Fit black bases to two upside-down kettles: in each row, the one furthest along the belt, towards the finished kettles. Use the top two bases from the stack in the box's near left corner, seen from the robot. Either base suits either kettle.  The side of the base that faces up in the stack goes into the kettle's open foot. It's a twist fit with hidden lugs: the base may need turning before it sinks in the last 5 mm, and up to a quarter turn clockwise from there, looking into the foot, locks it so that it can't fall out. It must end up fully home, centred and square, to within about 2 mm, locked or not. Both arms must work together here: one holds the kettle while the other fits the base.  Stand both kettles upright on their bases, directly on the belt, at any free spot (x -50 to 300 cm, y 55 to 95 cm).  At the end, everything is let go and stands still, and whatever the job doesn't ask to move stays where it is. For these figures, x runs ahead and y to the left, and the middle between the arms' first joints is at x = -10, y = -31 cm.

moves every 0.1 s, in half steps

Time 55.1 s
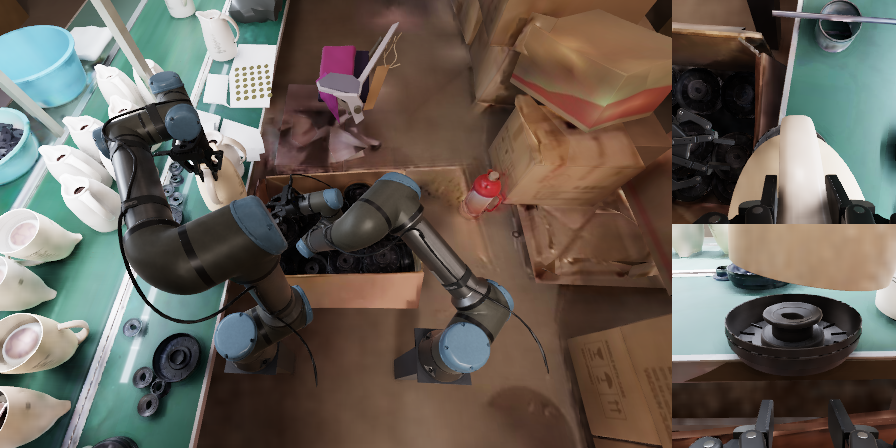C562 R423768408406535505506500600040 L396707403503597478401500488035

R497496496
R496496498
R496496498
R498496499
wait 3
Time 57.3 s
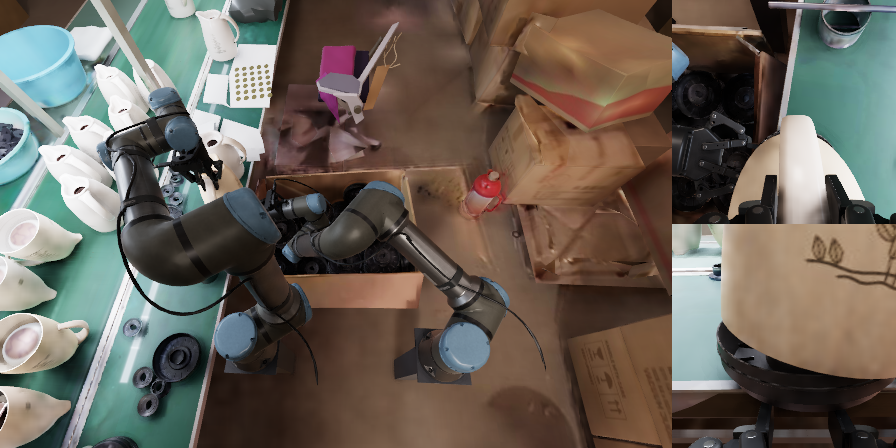C562 R407773406406534505505500600040 L394719401508597477401505489035

L505528462521498503490
L506528460521498503490
L505526462521498503490
L503520470517500502490
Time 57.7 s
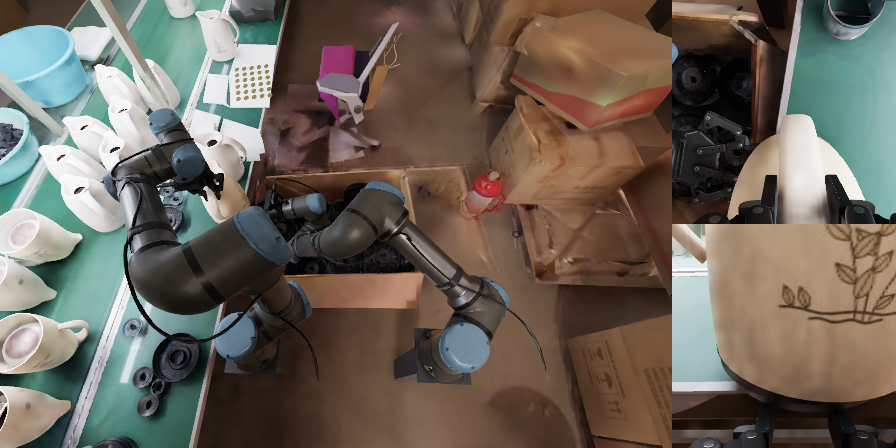C562 R407773406406534505505500600040 L395724395506599490401505488035

L503516474512500502490
L500510487506500501514
L501506494502500501511
L500502500500500500511
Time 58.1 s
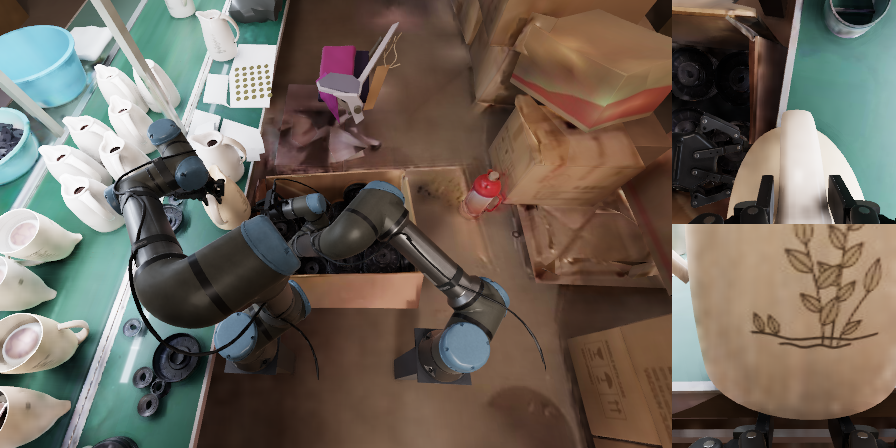C562 R407773406406535505506500600040 L395725392505600494401505489043

L500502500498500499506
hold
hold
L499504497
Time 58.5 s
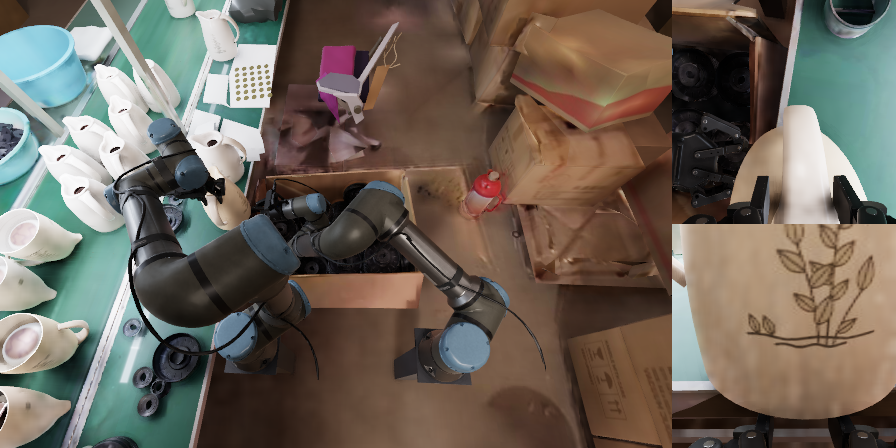C562 R407773406406535505506500600040 L395725392506600494401505489046

hold
hold
hold
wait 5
L502502496504500502500
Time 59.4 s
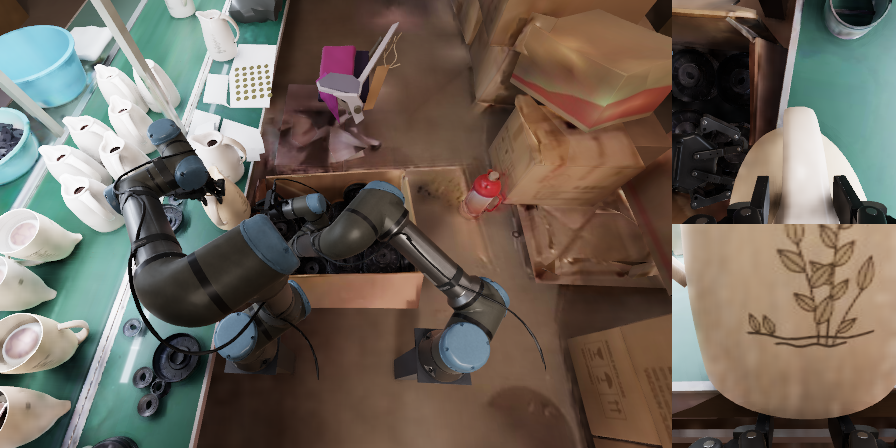C562 R407773406406535505506500600040 L395726392506600494401505488046

L503506495508500502500
L502508492511500501500
L502508492511500501500
L501504494506500501460
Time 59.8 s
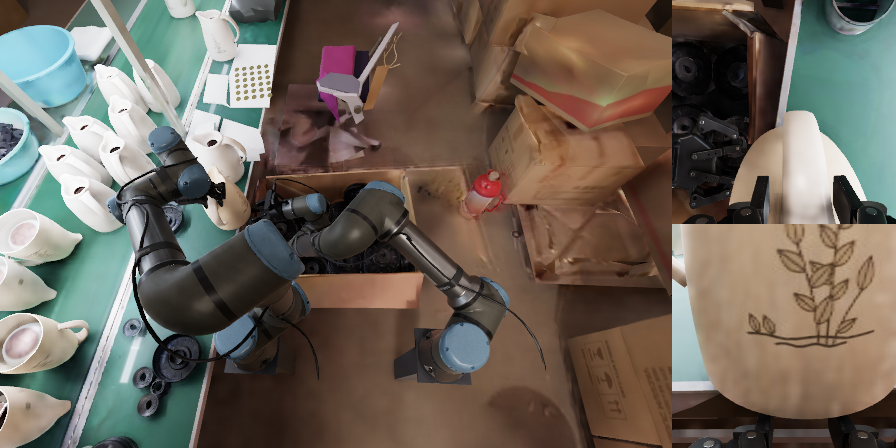C562 R407773406406535505506500600040 L395727391505600499401505489045

L501500498504500502460
L501496503500500500460
L501498503500500500467
L502498501500500500467
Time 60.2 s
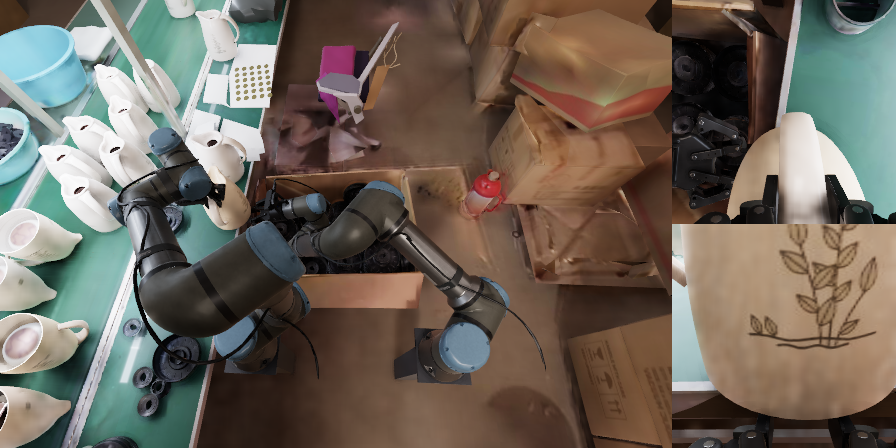C562 R407773406406534505506500600040 L395727390505600499401505489034

L500498500502500501467
hold
hold
hold
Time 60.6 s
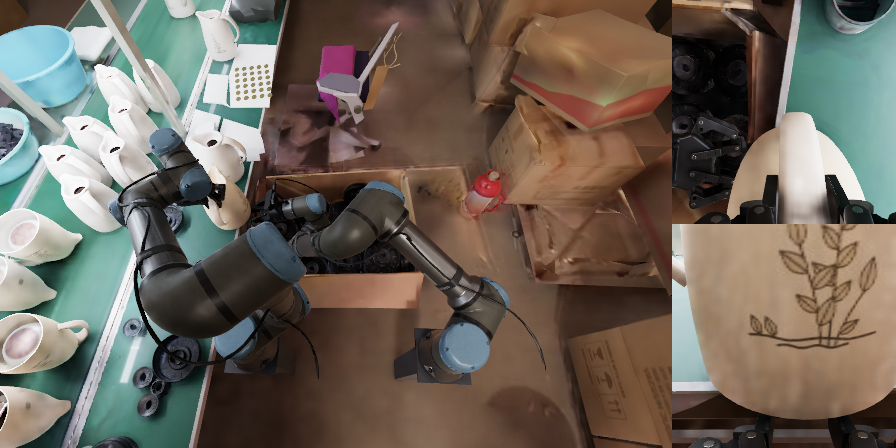C562 R407773406406534505506500600040 L395727390504600500401504489034

hold
L490498501501516498490
L481496501501532498490
L469498503503554499490
L461502504502566501490
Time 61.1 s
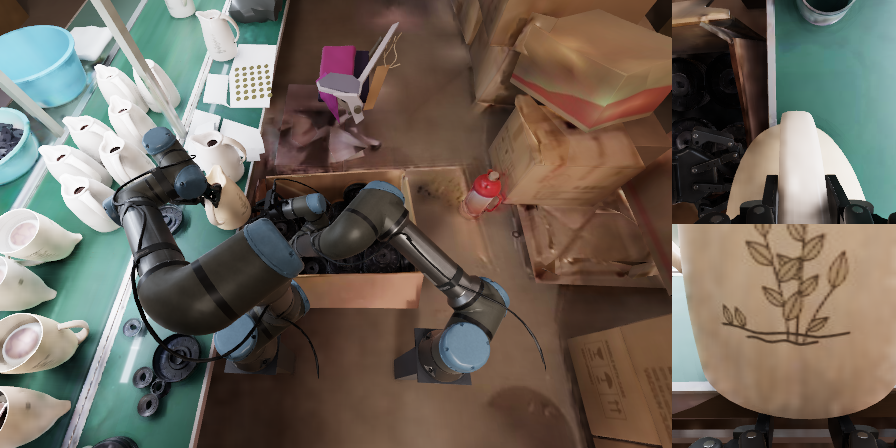C562 R407773406406534505506500600040 L392727391505600500401505511034

L457504508503572499490
L457502513503574499490
L461502517503572499490
L463504521504574500490
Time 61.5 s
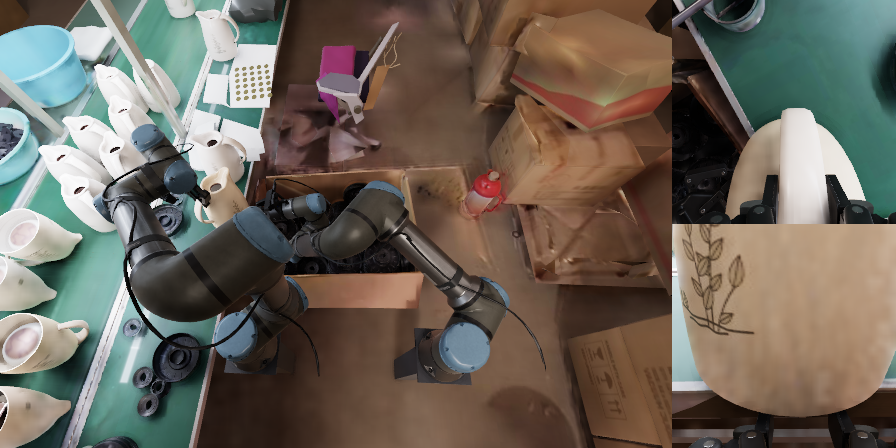C562 R407773406406535505506500600040 L384727393505600500416504554033

R502504501 L471504520502562501490
R504508500 L474504518502552501490
R516510500 L490502510499526502514
R528514499 L498504504499512502505
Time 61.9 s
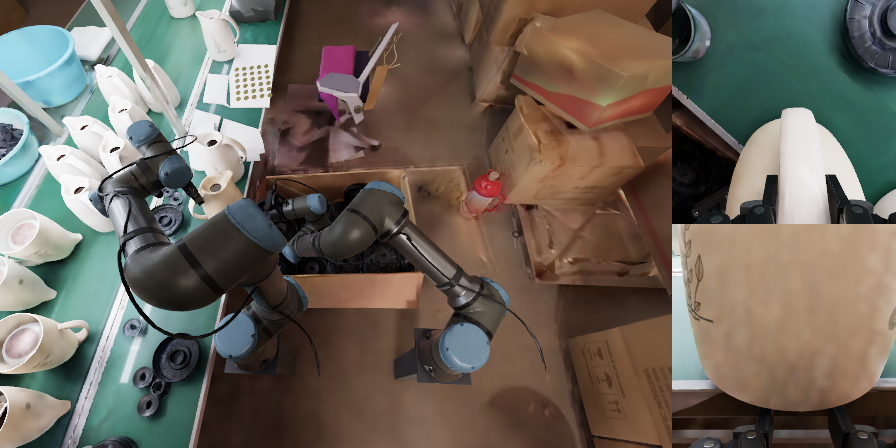C562 R409773406406534505505500600040 L381727396504600500434503575036

R544508499 L504504500501504503505
R548496499 L504504502501512503500
R550484500 L498504508501536503500
R547480498 L491502516499558502500
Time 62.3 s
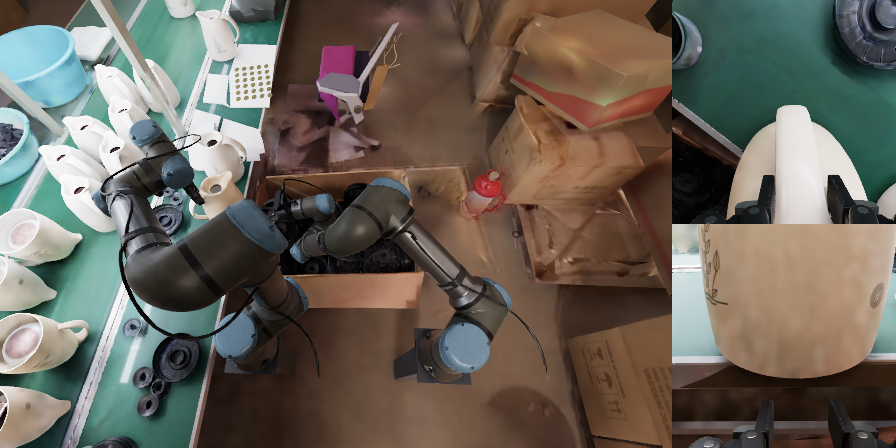C562 R417772406406534505505500600040 L381727397502600500444501583038

R537480499 L486504526500572500500
R530484498 L486504531500574500500
R515492501 L489504537501574498500
R509498500 L491504538500576500500
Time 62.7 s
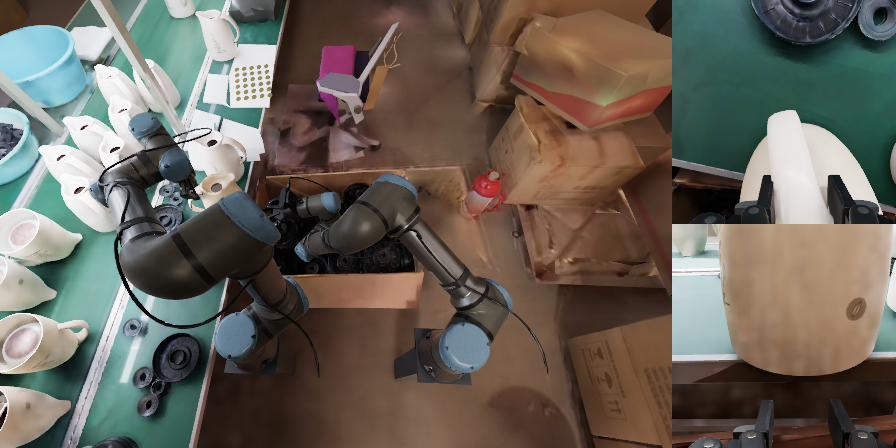C562 R421769405406534505505500600040 L378727403502600500487500599038

L494504536500564500500
L498504529500554500500
L500504516500530500508
L502504505500514500509
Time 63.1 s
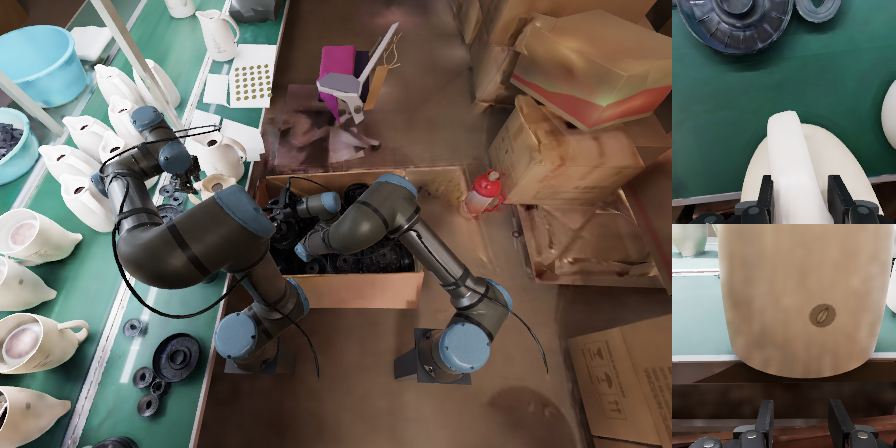C562 R421769405406534505505500600040 L377727408502600500517499599042

L501504498500500500508
L501504498
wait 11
L500500500500494500500
L501502498500488500500
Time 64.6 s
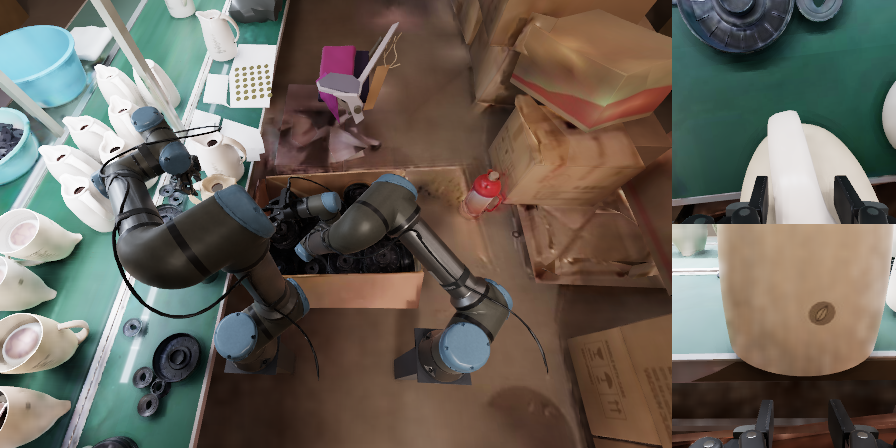C562 R421770405406534505506500600040 L378728408502600500515499599047

L501502498500476500500
L502502496499470502500
L501500498499472502500
L501500498499478502500
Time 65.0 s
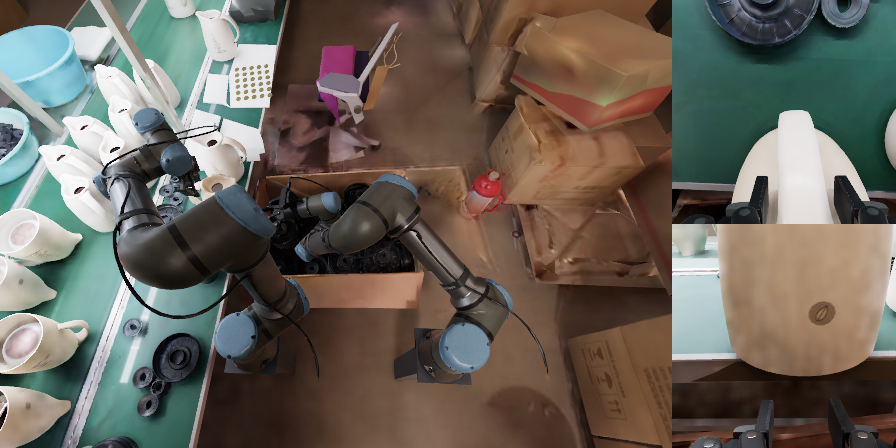C562 R421770405406534505506500600040 L378729407501600500499500600047

L500498500500488500460
L500498500500494500460
L500498500500500500460
L500498500500500500466
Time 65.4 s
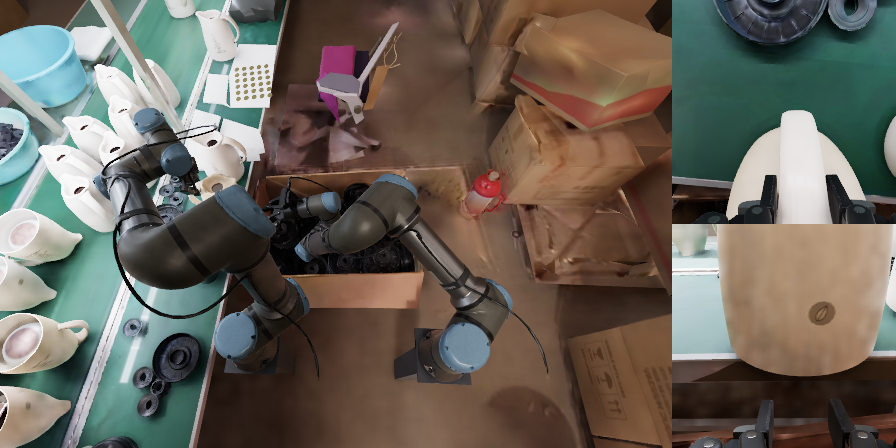C562 R421770405406534505506500600040 L378729407501600500495501600035

L500498500500500500466
L500498500500500500466
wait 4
L511488501500500504490
L521478500500500509490
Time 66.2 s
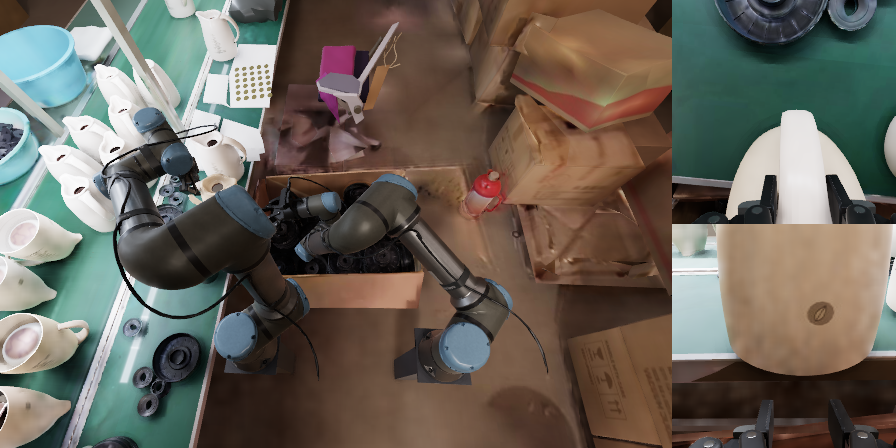C562 R421770405406534505506500600040 L379728407500600499495501600035

L538462500500500516490
L547456501500500521490
L546458502501500523490
L538466502500500521490
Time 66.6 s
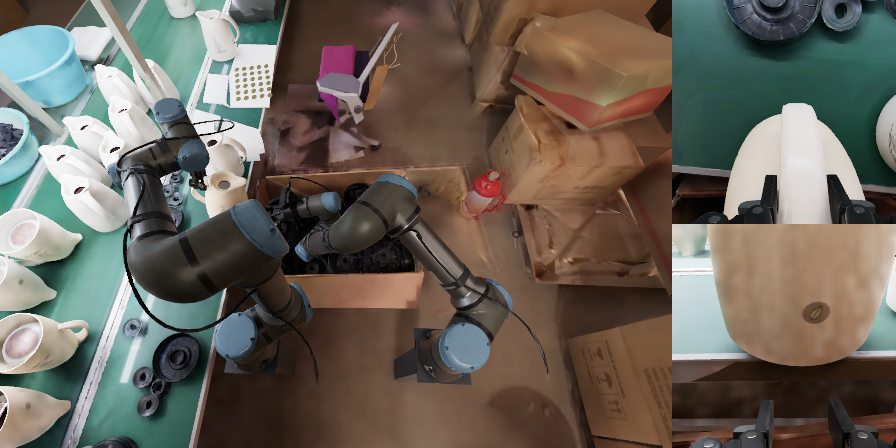C562 R421770405406534505506500600040 L386721408488599499495500600035

L522464501500500516490
L517458502500500513490
L502440501501500507490
L493430501
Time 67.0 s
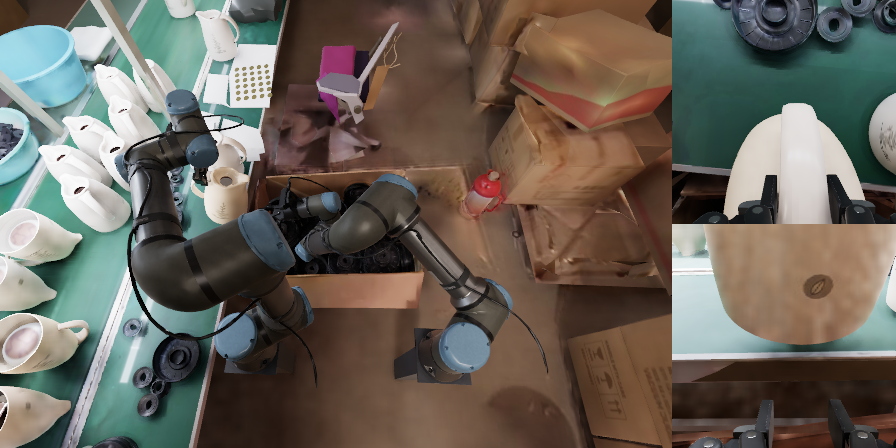C562 R421770405406534505505500600040 L388712408481598499495500600035

L487434500
L490450501
L496476500
L499488502
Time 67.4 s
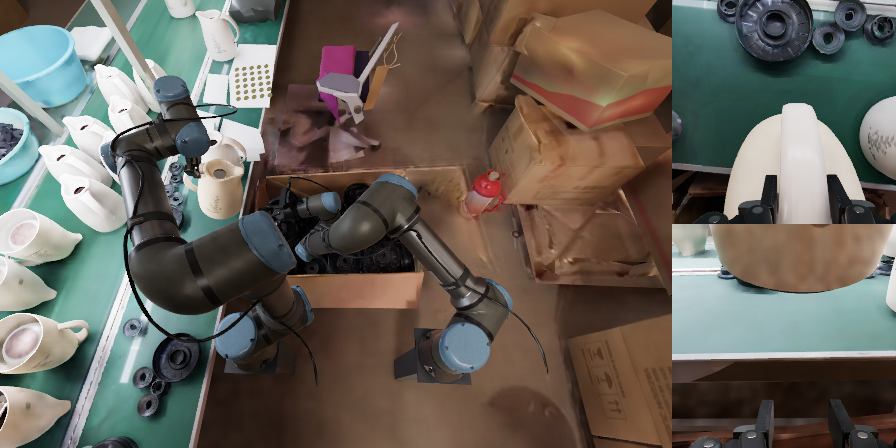C562 R421770405406534505505500600040 L387704408481598499495500600035

hold
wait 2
R506494501496504498500 L480494491500498500490
R512490499494506494500 L460488485500496500490
R527478501486516488500 L413476467500490500490
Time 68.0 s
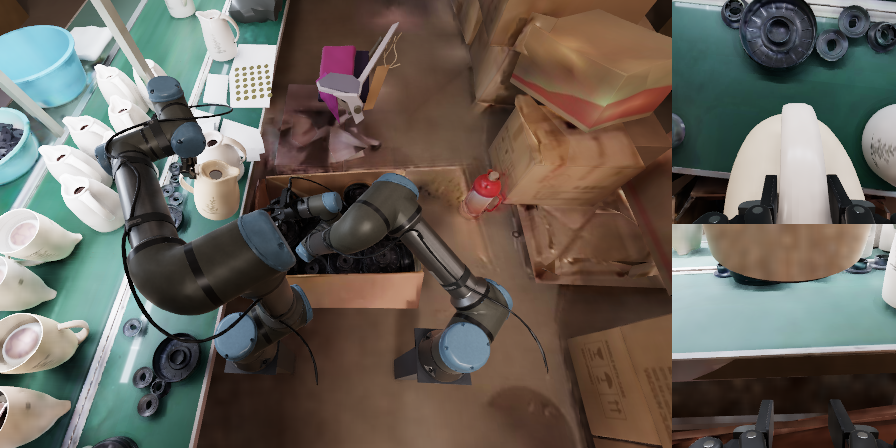C562 R423769406407537507508503600040 L382703406481598499493500600035

R538468502482522483500 L384468458502484501490
R546460502476528480500 L357464445502480501490
R546458502476528478500 L359464446502482501490
R547458501476528478500 L359466442502482501490
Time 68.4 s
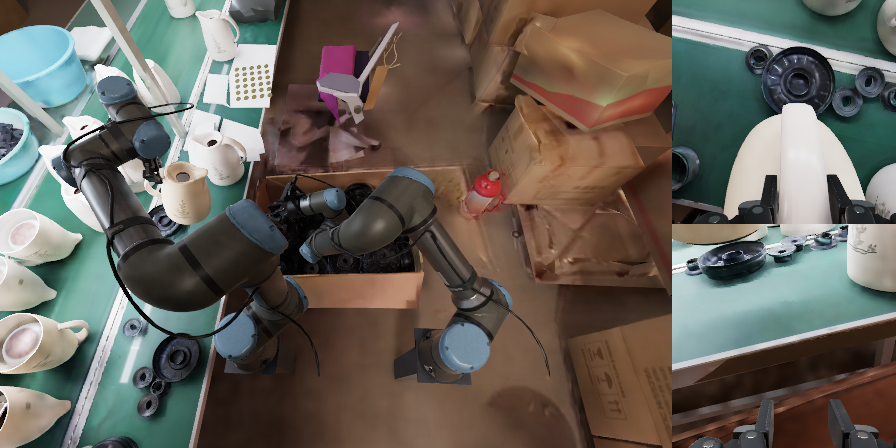C562 R431764406415550515526514596040 L358697397481598498482499598035

R549458502476528478500 L361470441503482499490
R549458502475528479500 L370486425501482498490
R549458502476528478500 L379498412500482500490
R549458502476528478500 L388514396500482500490
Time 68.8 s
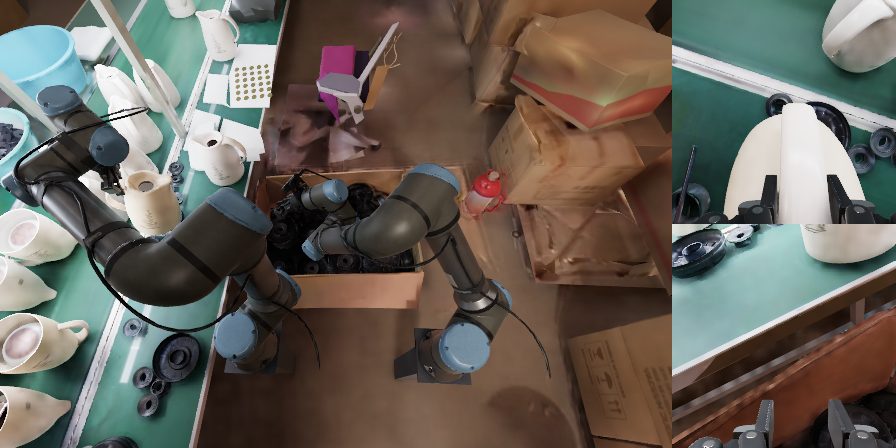C562 R441757406426564520545524586040 L336694383481598496471498596035

R549460502476528478500 L390518392500482500490
R543470496474530477490 L390518388500484500490
R540482490472532476490 L392518389500484500490
R531500480471534473491 L392522389500482500490
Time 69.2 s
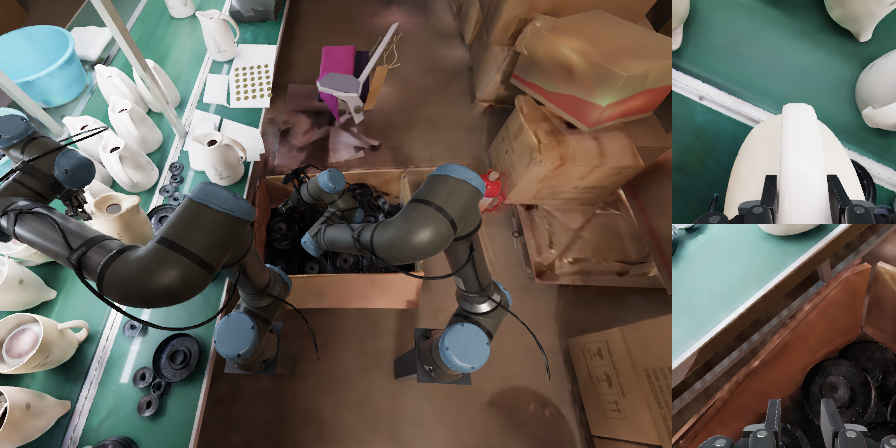C562 R449754406441578521564529571030 L316697363482598495461498592035

R529508477469536474500 L392522389500482500490
R521514473470536472500 L395522395500484500490
R523514474469536474500 L398522399500486500490
R521514473470536472500 L409528412500488500490
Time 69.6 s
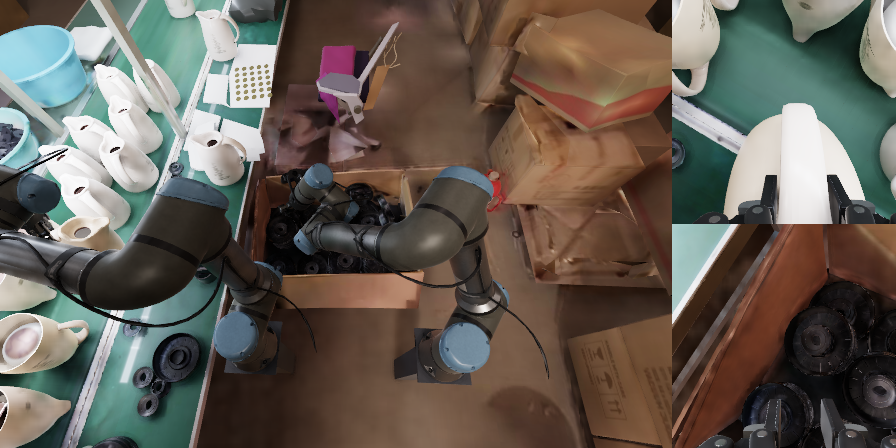C562 R454757401460591515583528549030 L298701345482598493452498588035

R523514474470536472500 L415532417500492500490
R521514473470536472500 L422534426500494500490
R521514473470536472500 L420534425
R521516473470536472500 L431536435500494500490
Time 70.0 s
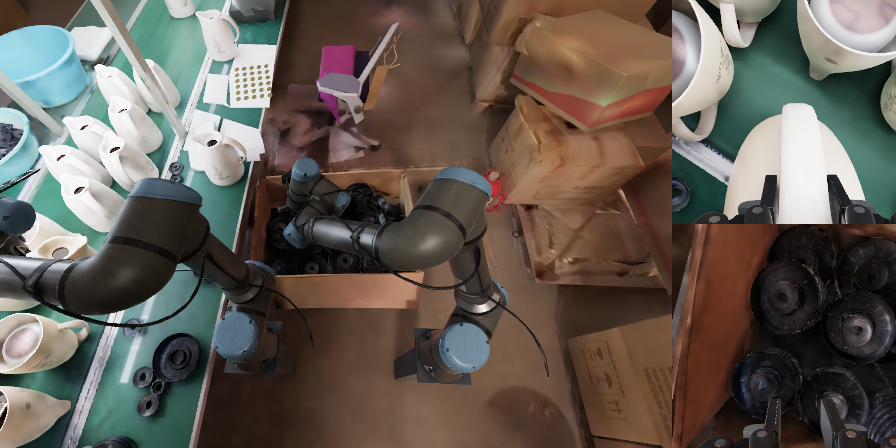C562 R458760396480598504595519524030 L284707331482598492449498586035

R522518471468536471500 L439538444
R521524470469534474500 L463540464
R521526470469534474500 L475540475
R506560467476526480500 L486542483501500498490
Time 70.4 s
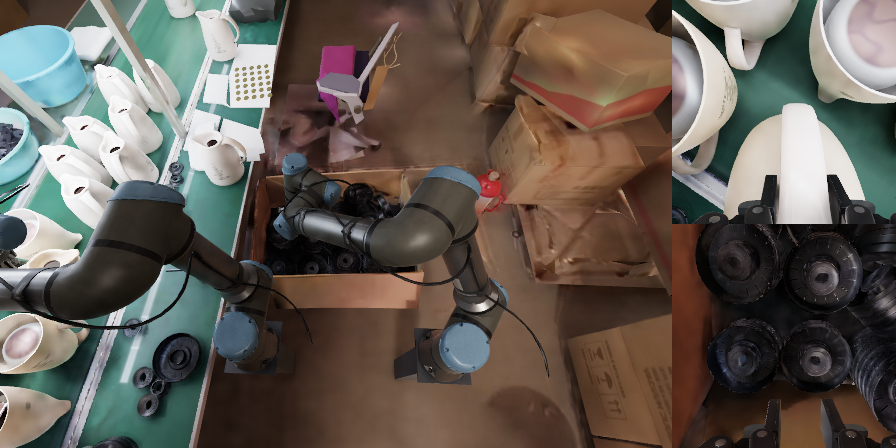C562 R462765391495599487600505501030 L277713325483598492447498585035

R494590465484518484500 L484544482502500496490
R474630461494508494500 L476540480507500488490
R466644459 L469536478511500483490
R458638459 L464528478512500482490
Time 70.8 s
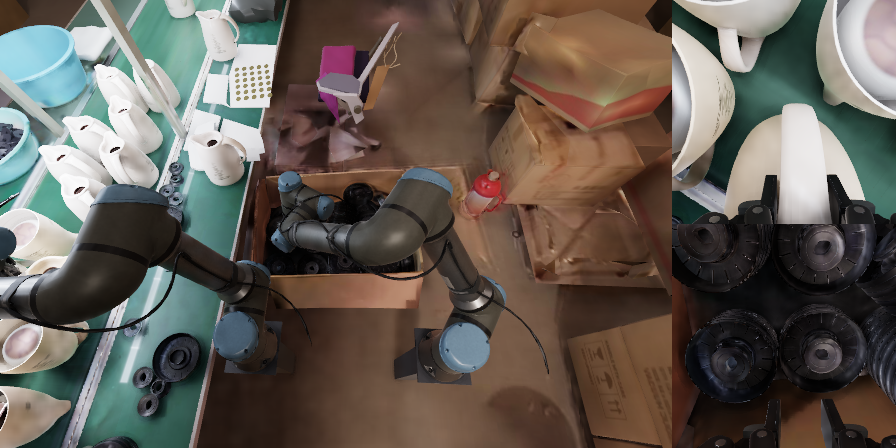C562 R458787384499599483600500495030 L272720321490599496447498585035

R458624464 L469526478510500482490
R456604467 L476522485505500487490
R456596472 L482520488502500492490
R464566478 L487518491
